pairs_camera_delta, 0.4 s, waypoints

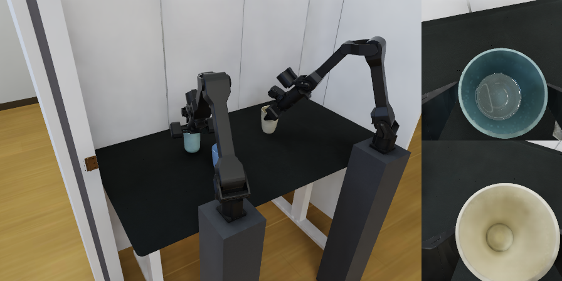R 259 -111 1431, -52 46 72, 58 -43 69, 72. L -78 -27 1371, -18 31 93, 96 -14 23, 86. Camera 799, 0 -84 -54

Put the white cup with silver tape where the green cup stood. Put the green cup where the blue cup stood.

R: position x=+0 y=-1 z=+0 rotation rx=-0.2 ry=+0.7 rz=+0.0 grip=-7 | L: position x=+0 y=+0 z=-4 rotation rx=-0.4 ry=+0.1 rz=-0.1
